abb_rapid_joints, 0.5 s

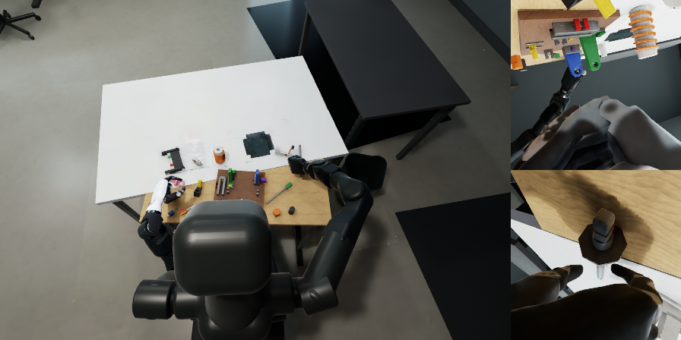R joints -76 -46 110 30 -73 -9 -17, 585 -298 37, 59 -43 -68, 5 86 -50, 29, tips -22 104 164, -24 154 181, -27 98 112, -46 102 113, -63 103 107. L joints -18 4 32 -33 48 20 -59, 431 237 157, 42 -88 -23, 90 36 24, 32, tips 47 108 158, 50 163 163, 42 111 102, 62 113 95, 77 117 89. Camera -27 -37 1125, 47 -3 -88, -4 -100 2
T_ROB_R: MoveAbsJ [-76.1,-45.8,109.6,30.4,-73.0,-8.7,-16.8], vmax, fine, tool0;
T_ROB_R: g_MoveTo 28.7;
T_ROB_R: Set_thumb [-22.1,104.3,164.5];
T_ROB_R: Set_index [-24.1,153.7,181.1];
T_ROB_R: Set_middle [-27.0,97.6,111.9];
T_ROB_R: Set_ring [-46.4,102.5,113.4];
T_ROB_R: Set_little [-63.5,102.8,107.1];
T_ROB_L: MoveAbsJ [-18.2,4.5,31.7,-33.4,48.1,19.9,-59.2], vmax, fine, tool0;
T_ROB_L: g_MoveTo 31.7;
T_ROB_L: Set_thumb [47.4,108.1,158.3];
T_ROB_L: Set_index [49.5,163.2,162.6];
T_ROB_L: Set_middle [42.0,110.9,102.5];
T_ROB_L: Set_ring [61.6,112.9,95.0];
T_ROB_L: Set_little [77.4,117.1,89.0];

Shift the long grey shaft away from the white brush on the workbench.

T_ROB_R: MoveAbsJ [-73.7,-42.2,110.1,39.3,-73.6,-8.3,-22.0], vmax, fine, tool0;
T_ROB_R: g_MoveTo 24.9;
T_ROB_R: Set_thumb [-22.2,104.5,164.4];
T_ROB_R: Set_index [-24.1,154.4,181.2];
T_ROB_L: g_MoveTo 37.1;
T_ROB_L: Set_thumb [47.4,108.8,158.2];
T_ROB_L: Set_index [49.5,162.7,162.5];
